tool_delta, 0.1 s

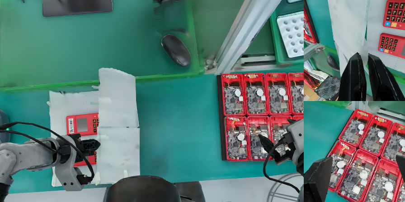R 309 794 109, -35 66 67, 89 1 45, 79. L -137 771 71, 50 84 19, -85 52 -4, 8. Camera 939, 0 97 23, 100 0 0

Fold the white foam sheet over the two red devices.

R500500500500500500501 L503542497499501499492
